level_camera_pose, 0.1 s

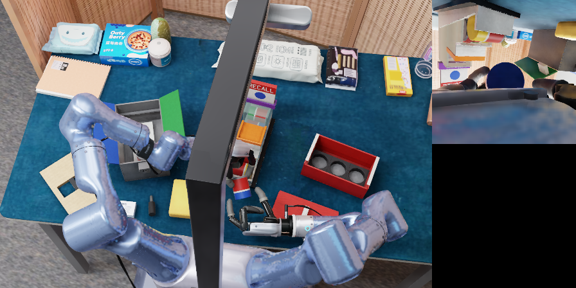R 78 1362 586, -36 10 93, -91 15 -38, 68, tips -23 62 137, -29 148 136, -29 83 76, -47 87 73, -63 88 64. L 64 1344 632, 26 67 -70, 69 38 62, 47, tips 33 76 136, 38 141 134, 36 85 76, 53 87 71, 71 91 66. Camera 1463, 0 87 48, 100 0 0
R520840397464510593409515462068t500500500i500500500m500500500r500500500l500500500 L516836408526567430569538562047t500500500i500500500m500500500r500500500l500500500

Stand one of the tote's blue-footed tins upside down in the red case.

R519840398464510593409515462065 L516836408526567430569538562020
